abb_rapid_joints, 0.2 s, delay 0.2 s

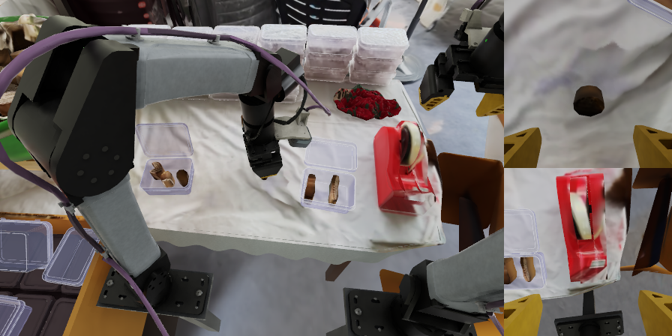R joints -8 90 98 -90 0 -1, 286 -270 233, 14 -2 -99, -12 -99 0, 68. L joints -34 100 73 -57 0 39, 277 46 75, 8 -5 -100, -95 -30 -6, 63. Camera -83 7 548, 57 11 -82, 11 -99 -5
T_ROB_R: MoveAbsJ [-8.1,90.2,97.7,-89.6,0.0,-1.3], vmax, fine, tool0;
T_ROB_R: g_MoveTo 68.4;
T_ROB_L: MoveAbsJ [-33.8,100.2,72.6,-57.1,-0.1,39.0], vmax, fine, tool0;
T_ROB_L: g_MoveTo 63.3;

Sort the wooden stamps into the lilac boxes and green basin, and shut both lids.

T_ROB_R: g_MoveTo 69.6;
T_ROB_L: MoveAbsJ [-33.6,109.1,72.8,-54.4,-0.2,39.1], vmax, fine, tool0;
T_ROB_L: g_MoveTo 64.1;
